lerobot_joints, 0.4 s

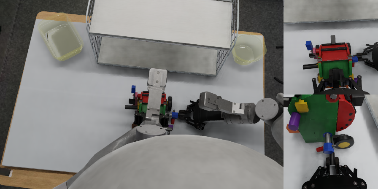R joints 33 25 -71 -38 24 -31 50, 380 -65 16, 3 84 -54, 100 1 6, 12. L joints 0 11 49 -108 -64 38 76, 340 33 131, 52 1 -85, 2 -100 0, 14. Camera 96 34 1021, 32 4 -95, 11 -99 0
{"right_j1.pos": 33.3, "right_j2.pos": 24.9, "right_j3.pos": -70.8, "right_j4.pos": -37.6, "right_j5.pos": 23.8, "right_j6.pos": -31.0, "right_j7.pos": 49.6, "right_grip.pos": 17, "left_j1.pos": -0.2, "left_j2.pos": 10.7, "left_j3.pos": 49.1, "left_j4.pos": -107.8, "left_j5.pos": -64.3, "left_j6.pos": 38.5, "left_j7.pos": 76.1, "left_grip.pos": 20}

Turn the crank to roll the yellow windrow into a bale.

{"right_j1.pos": 31.9, "right_j2.pos": 27.3, "right_j3.pos": -71.3, "right_j4.pos": -42.2, "right_j5.pos": 23.0, "right_j6.pos": -29.3, "right_j7.pos": 48.4, "right_grip.pos": 0, "left_j1.pos": -0.2, "left_j2.pos": 10.7, "left_j3.pos": 49.1, "left_j4.pos": -107.8, "left_j5.pos": -64.3, "left_j6.pos": 38.5, "left_j7.pos": 76.1, "left_grip.pos": 0}
